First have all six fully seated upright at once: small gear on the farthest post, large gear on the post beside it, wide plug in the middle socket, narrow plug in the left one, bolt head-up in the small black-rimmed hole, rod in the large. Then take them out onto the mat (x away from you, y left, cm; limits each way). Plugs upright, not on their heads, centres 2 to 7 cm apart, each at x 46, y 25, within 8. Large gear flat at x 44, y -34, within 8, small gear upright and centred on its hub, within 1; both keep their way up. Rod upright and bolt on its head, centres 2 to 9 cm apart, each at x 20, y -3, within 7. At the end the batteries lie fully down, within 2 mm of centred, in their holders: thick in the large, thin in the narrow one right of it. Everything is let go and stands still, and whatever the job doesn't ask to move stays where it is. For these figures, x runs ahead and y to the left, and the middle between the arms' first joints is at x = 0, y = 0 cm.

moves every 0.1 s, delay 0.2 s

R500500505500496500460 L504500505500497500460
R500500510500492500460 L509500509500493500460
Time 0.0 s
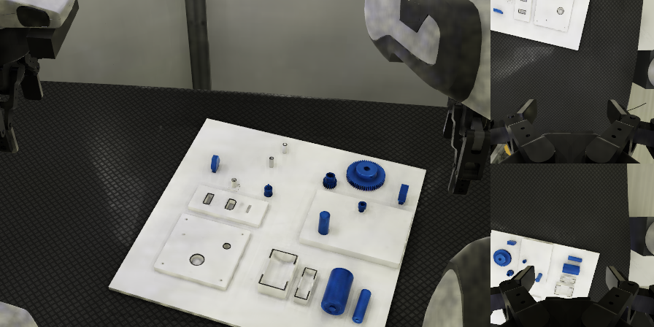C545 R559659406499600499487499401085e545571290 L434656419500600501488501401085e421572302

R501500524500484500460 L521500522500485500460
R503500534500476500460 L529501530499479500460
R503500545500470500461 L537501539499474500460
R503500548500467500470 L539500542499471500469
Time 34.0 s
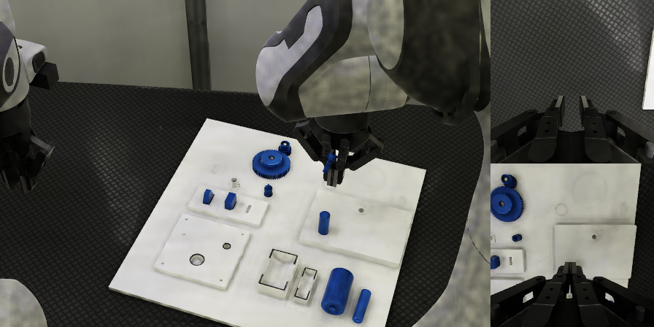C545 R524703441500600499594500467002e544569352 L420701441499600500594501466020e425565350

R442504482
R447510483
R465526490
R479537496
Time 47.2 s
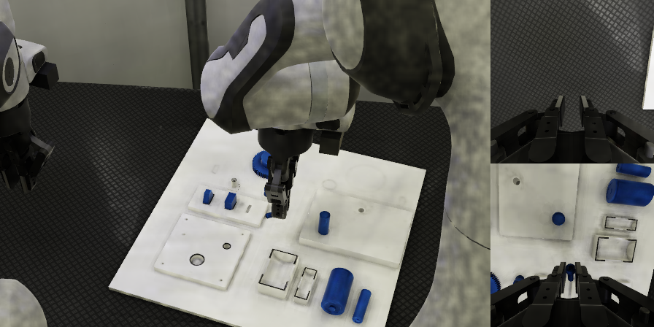C545 R513713438505598481469484406012e536576365 L420701441499600500594501466020e425565350

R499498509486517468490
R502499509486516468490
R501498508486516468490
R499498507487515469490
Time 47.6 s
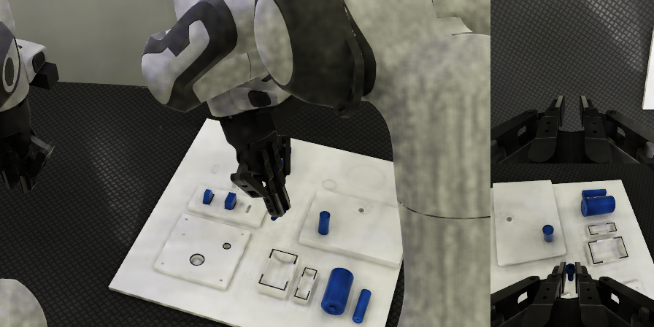C545 R513713439540580456440486421012e524591378 L420701441499600500594501466020e425565350

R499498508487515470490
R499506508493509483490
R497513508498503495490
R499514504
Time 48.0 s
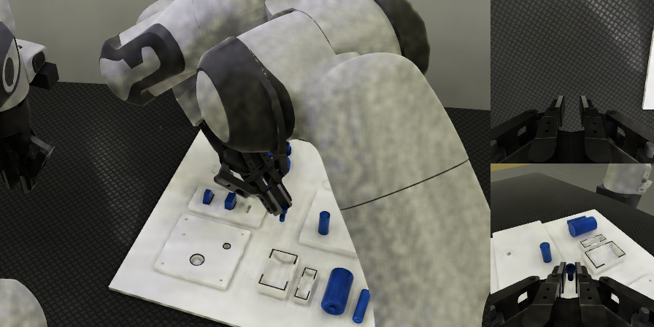C545 R512715441555552435424499435012e514613390 L420701441499600500594501466020e425565350

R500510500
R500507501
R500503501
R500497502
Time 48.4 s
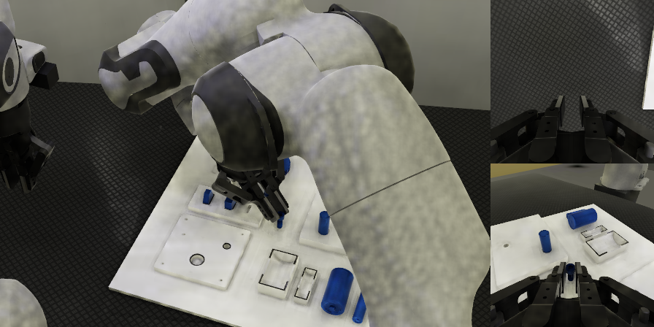C545 R512720442555553435424499435012e513620393 L420701441499600500594501466020e425565350

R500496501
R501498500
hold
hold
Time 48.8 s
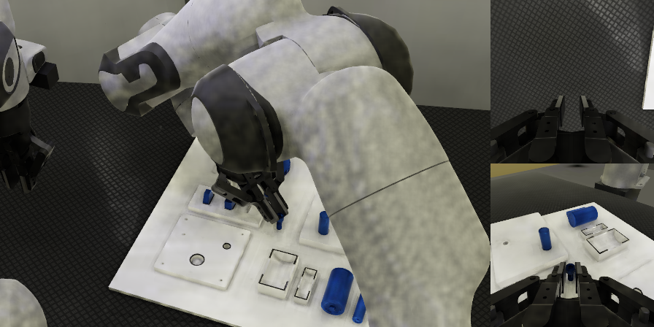C545 R512720442555553435424499435012e513621393 L420701441499600500594501466020e425565350

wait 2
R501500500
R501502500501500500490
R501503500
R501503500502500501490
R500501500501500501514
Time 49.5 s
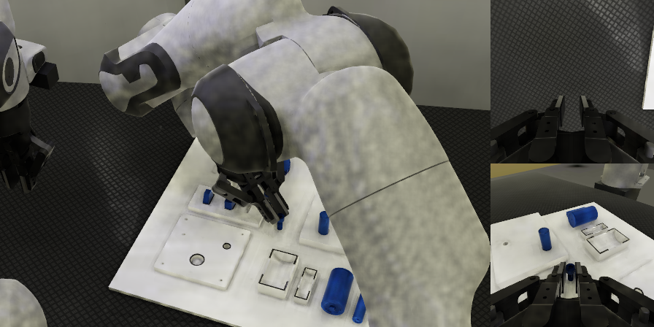C545 R512721442555554436424500435012e513620393 L420701441499600500594501466020e425565350

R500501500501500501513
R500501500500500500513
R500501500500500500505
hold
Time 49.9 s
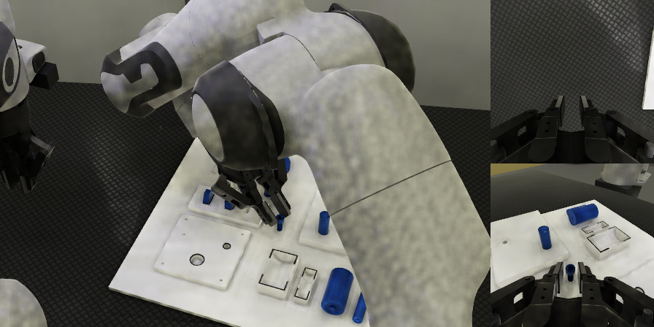C545 R512721442554555436424500435025e513620393 L420701441499600500594501466020e425565350

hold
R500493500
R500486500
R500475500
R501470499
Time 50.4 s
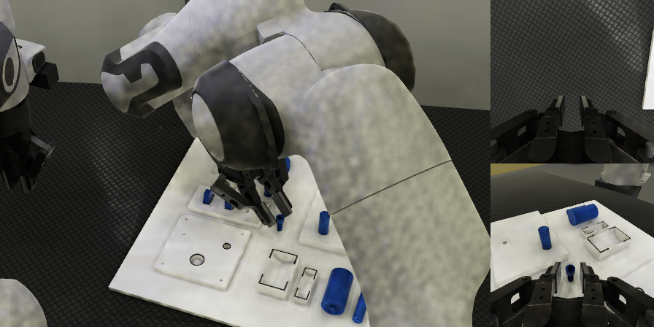C545 R512719442554555436424500436025e514618392 L420701441499600500594501466020e425565350

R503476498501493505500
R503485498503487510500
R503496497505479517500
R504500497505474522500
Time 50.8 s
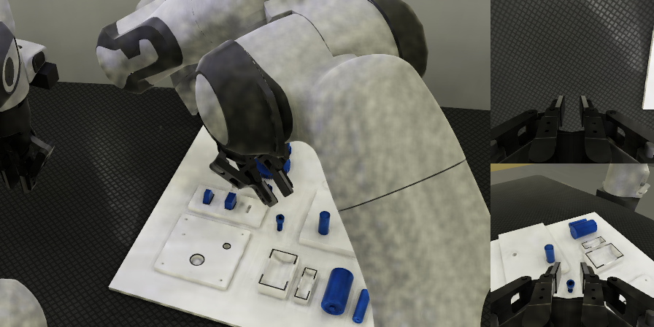C545 R512709442555560442430495429025e516607387 L420701441499600500594501466020e425565350

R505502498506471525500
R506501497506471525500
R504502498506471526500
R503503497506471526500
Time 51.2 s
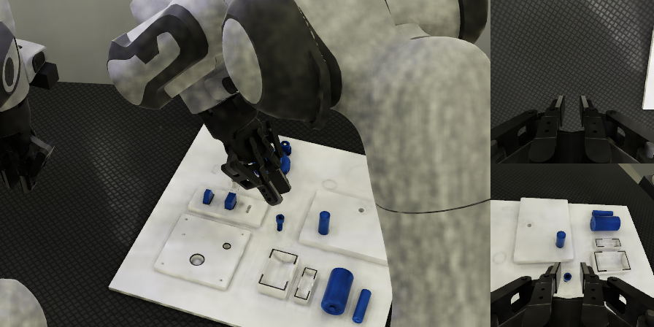C545 R512708442548582469469483407025e524587375 L420701441499600500594501466020e425565350

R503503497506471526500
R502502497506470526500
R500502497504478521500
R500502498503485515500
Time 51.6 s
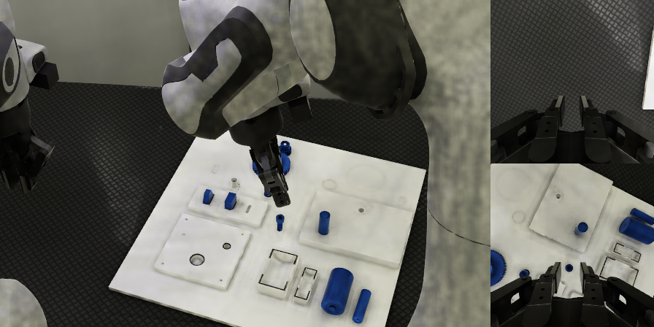C545 R512709442522597492518488402025e535575363 L420701441499600500594501466020e425565350

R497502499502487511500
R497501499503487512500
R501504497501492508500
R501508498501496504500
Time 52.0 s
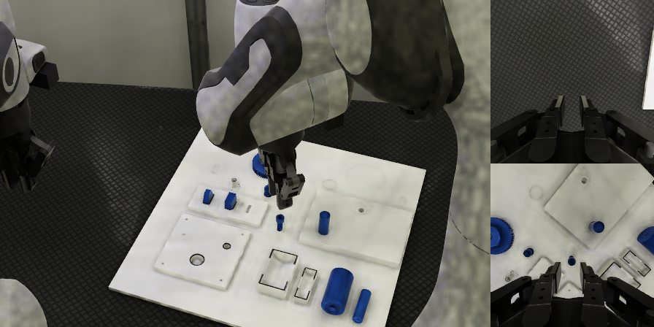C545 R512710442504600499540498408025e540572359 L420701441499600500594501466020e425565350

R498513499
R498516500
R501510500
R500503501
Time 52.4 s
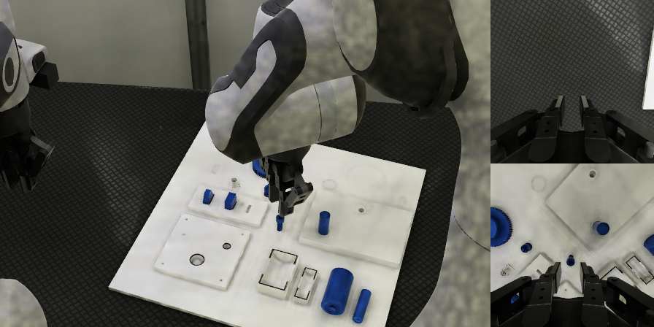C545 R512714441500600500543500410025e540572360 L420701441499600500594501466020e425565350

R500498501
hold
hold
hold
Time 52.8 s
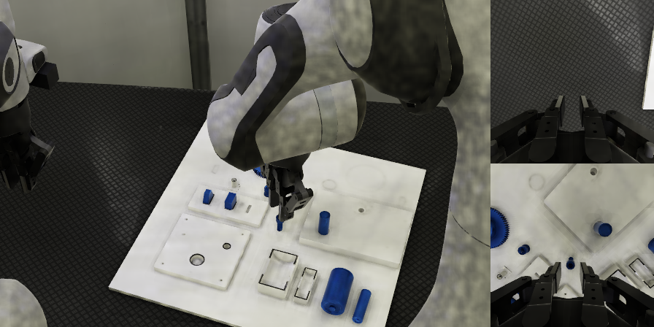C545 R513715441500600500543500410025e540573361 L420701441499600500594501466020e425565350

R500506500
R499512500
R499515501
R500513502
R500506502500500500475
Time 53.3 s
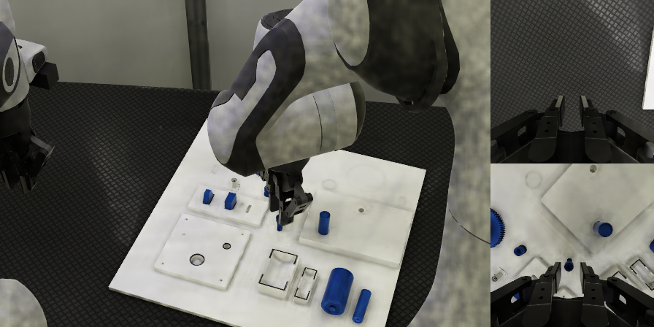C545 R512719441500600500543500410025e540574363 L420701441499600500594501466020e425565350

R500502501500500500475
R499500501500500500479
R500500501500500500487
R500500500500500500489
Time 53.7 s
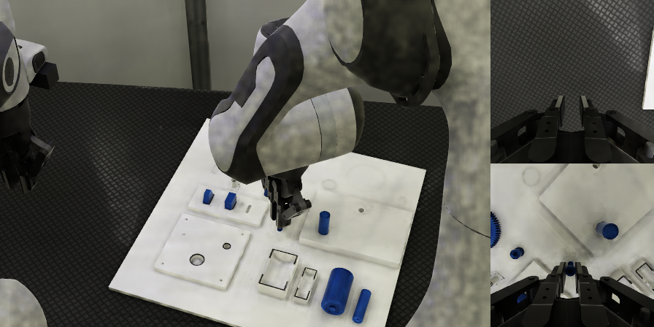C545 R513721441500600500543500410011e539575365 L420701441499600500594501466020e425565350

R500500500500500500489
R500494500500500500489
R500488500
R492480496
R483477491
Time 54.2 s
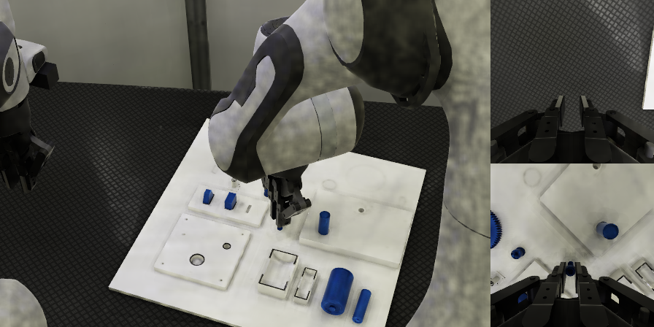C545 R513719441500600500543500410011e539574363 L420701441499600500594501466020e425565350

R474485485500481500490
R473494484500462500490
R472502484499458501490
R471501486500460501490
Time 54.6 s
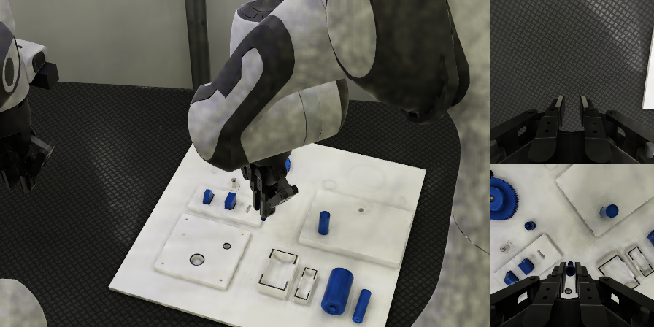C545 R503712436501600500567499426011e539572358 L420701441499600500594501466020e425565350

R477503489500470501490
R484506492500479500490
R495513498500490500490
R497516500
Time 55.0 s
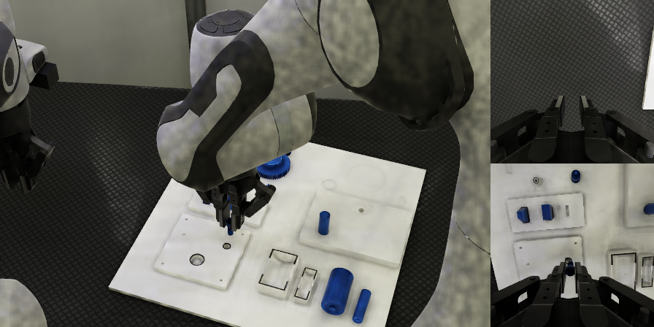C545 R493713431501600499593499465011e537572358 L420701441499600500594501466020e425565350

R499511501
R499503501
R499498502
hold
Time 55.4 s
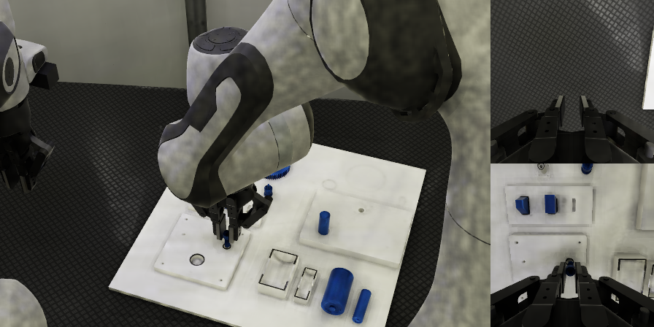C545 R493717431500600500594500466011e536574361 L420701441499600500594501466020e425565350

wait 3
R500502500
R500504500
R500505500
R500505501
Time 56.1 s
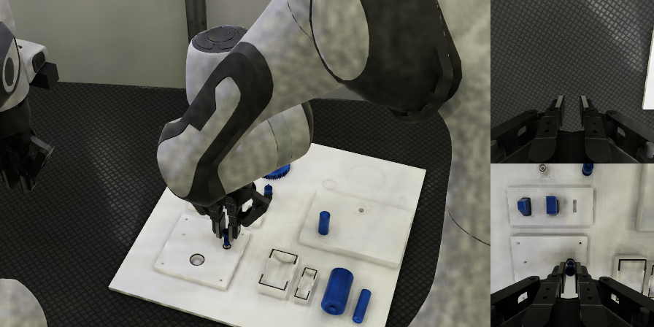C545 R493718431500600499594499466011e536574361 L420701441499600500594501466020e425565350

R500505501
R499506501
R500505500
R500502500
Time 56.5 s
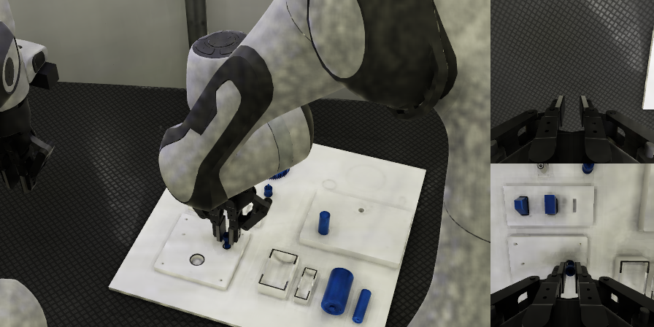C545 R493720431500600500594500466011e536575363 L420701441499600500594501466020e425565350

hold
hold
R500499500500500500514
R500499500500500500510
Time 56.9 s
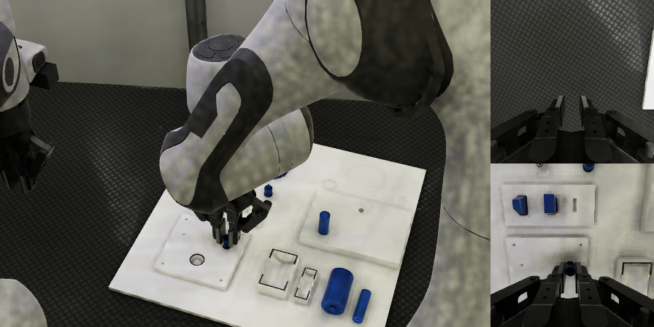C545 R493720431500600500594500466011e536575363 L420701441499600500594501466020e425565350

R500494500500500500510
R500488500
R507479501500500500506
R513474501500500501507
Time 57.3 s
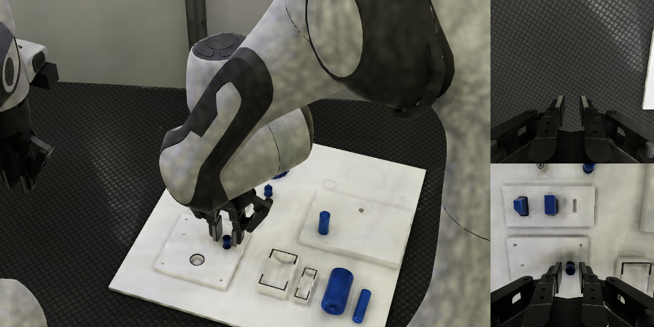C545 R493718432501600500594499466022e537574361 L420701441499600500594501466020e425565350

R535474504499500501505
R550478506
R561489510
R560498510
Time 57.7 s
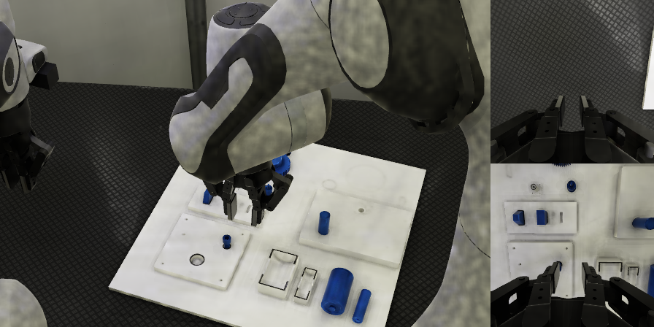C545 R506708434500600499594499466029e540570354 L420701441499600500594501466020e425565350

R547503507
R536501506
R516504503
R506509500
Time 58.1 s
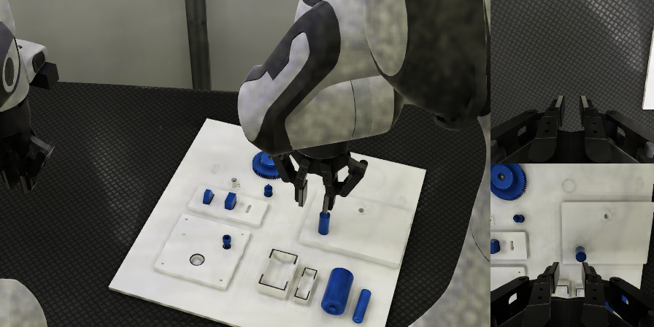C545 R527707438500600499594500466029e545569352 L420701441499600500594501466020e425565350

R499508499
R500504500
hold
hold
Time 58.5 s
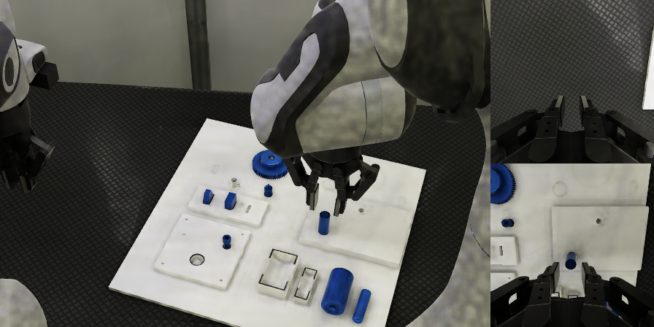C545 R528710437500600499594500466029e546569354 L420701441499600500594501466020e425565350

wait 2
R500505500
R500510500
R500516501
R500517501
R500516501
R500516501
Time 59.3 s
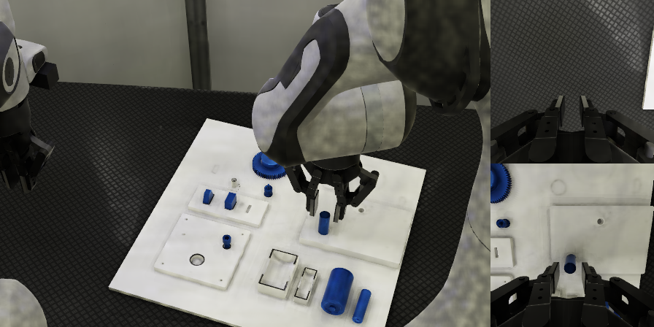C545 R529715437500600499594500466029e546571357 L420701441499600500594501466020e425565350

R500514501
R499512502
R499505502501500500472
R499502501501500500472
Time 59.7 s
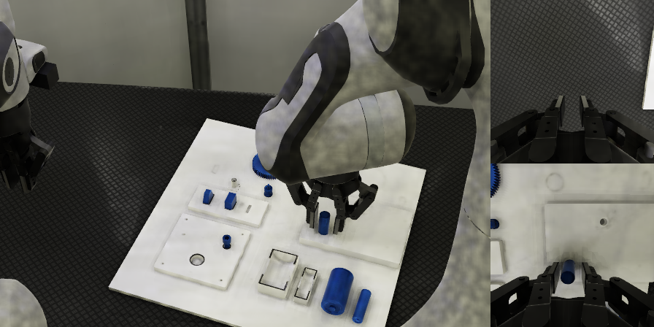C545 R529721437500600499594500466029e546573362 L420701441499600500594501466020e425565350

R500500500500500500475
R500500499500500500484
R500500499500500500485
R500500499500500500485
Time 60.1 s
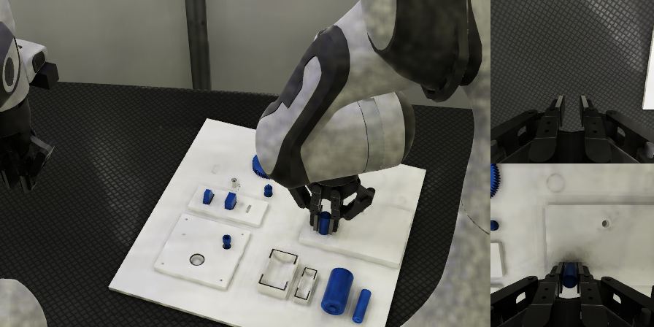C545 R529721438500600500594500467015e546573362 L420701441499600500594501466020e425565350

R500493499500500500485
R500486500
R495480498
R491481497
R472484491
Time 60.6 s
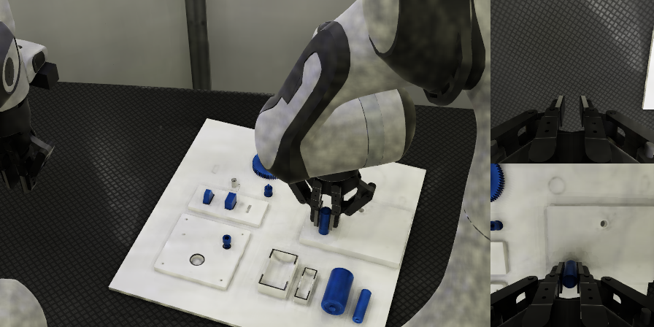C545 R528716438500600500594500467015e545572359 L420701441499600500594501466020e425565350

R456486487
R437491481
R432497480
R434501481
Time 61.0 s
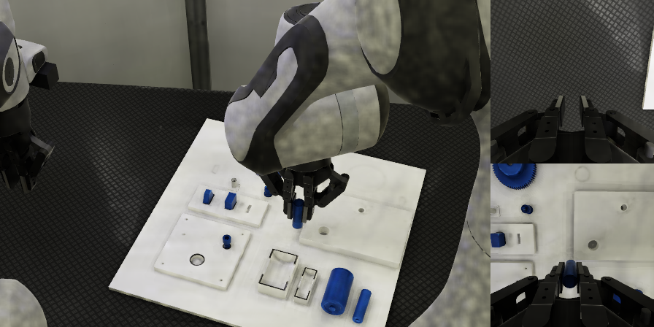C545 R512710433500600500594500467015e542570354 L420701441499600500594501466020e425565350

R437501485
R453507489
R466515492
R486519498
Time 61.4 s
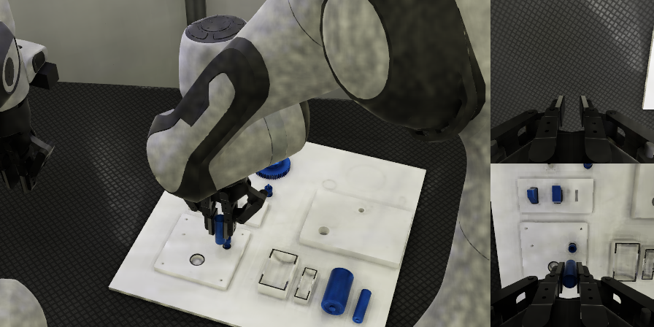C545 R486711426500600500594500467015e536571355 L420701441499600500594501466020e425565350

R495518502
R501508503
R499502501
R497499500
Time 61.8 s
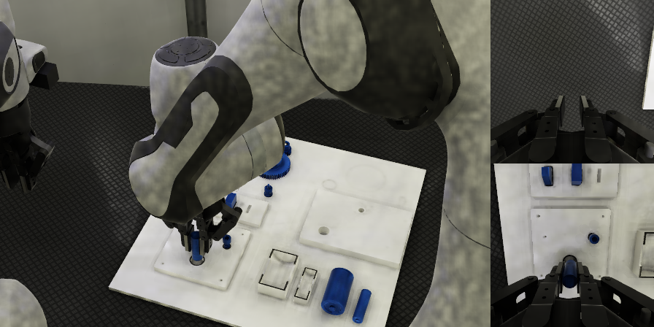C545 R483718425500600500594500467015e534574360 L420701441499600500594501466020e425565350

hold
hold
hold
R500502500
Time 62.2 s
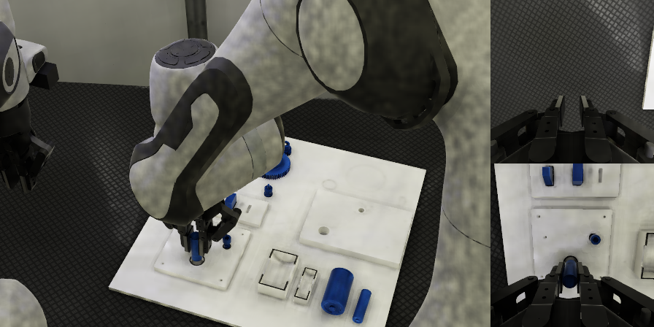C545 R482718425500600500594500467015e533574360 L420701441499600500594501466020e425565350

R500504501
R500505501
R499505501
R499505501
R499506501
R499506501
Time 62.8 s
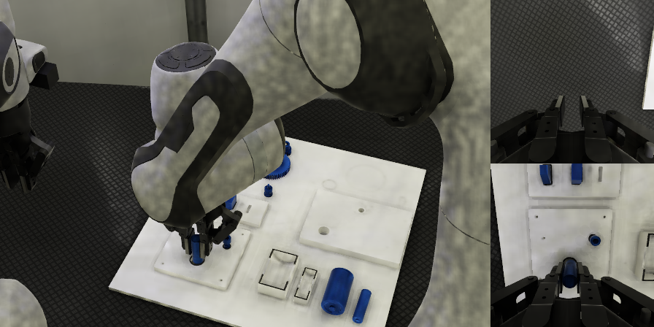C545 R482719425500600500594500467015e533574361 L420701441499600500594501466020e425565350

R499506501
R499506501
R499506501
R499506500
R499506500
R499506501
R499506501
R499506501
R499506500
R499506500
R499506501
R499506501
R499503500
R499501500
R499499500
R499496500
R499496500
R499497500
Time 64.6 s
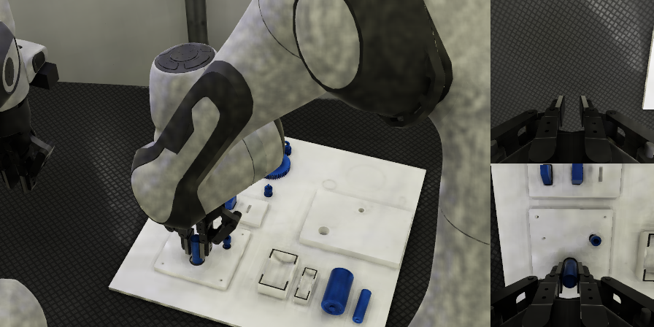C545 R482719425500600500594500466015e533574361 L420701441499600500594501466020e425565350

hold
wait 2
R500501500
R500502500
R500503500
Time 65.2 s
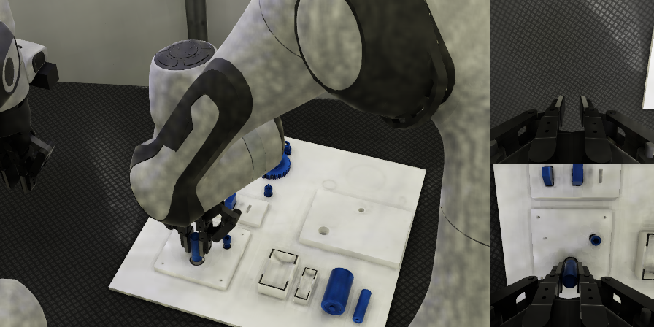C545 R482718425500600500594500466015e533574361 L420701441499600500594501466020e425565350

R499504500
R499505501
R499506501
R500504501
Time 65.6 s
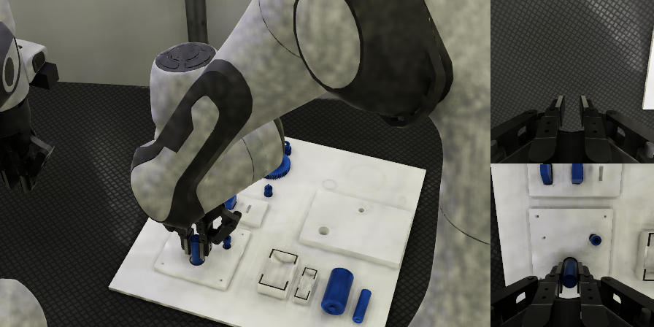C545 R482720425500600499594500467015e533575362 L420701441499600500594501466020e425565350

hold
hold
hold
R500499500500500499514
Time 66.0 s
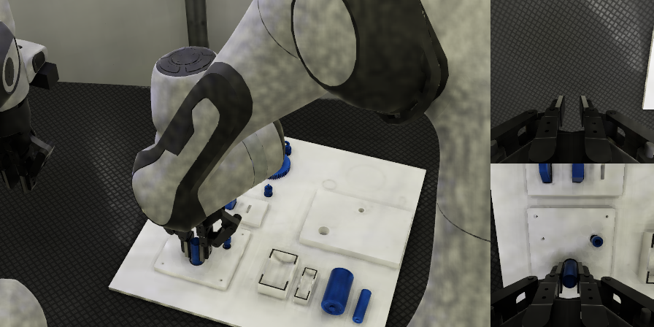C545 R482721425500600499594500467015e533575363 L420701441499600500594501466020e425565350

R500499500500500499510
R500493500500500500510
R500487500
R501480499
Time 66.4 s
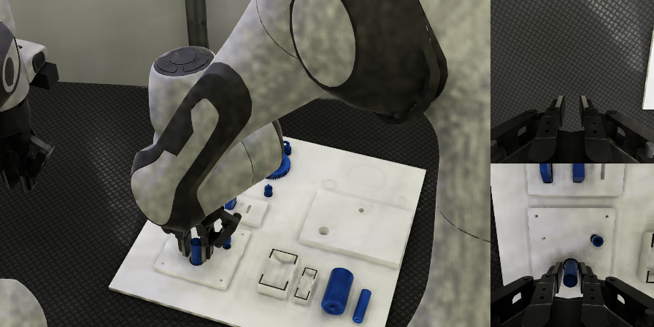C545 R482720425500600500594500467025e533575361 L420701441499600500594501466020e425565350

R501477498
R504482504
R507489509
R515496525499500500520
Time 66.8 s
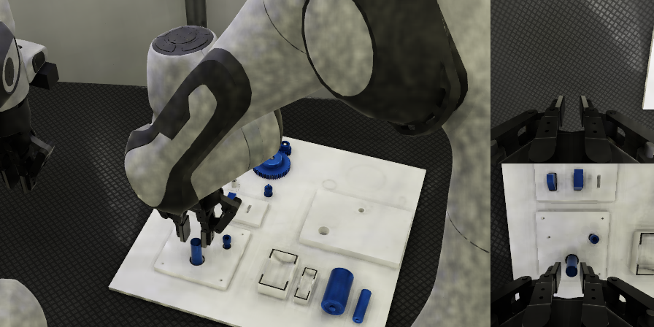C545 R482711426500600500594500467025e535572358 L420701441499600500594501466020e425565350

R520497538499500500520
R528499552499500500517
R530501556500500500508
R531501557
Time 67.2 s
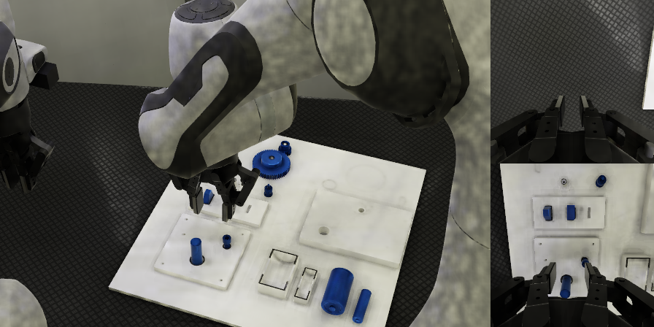C545 R491710440500600500594500466044e537574362 L420701441499600500594501466020e425565350

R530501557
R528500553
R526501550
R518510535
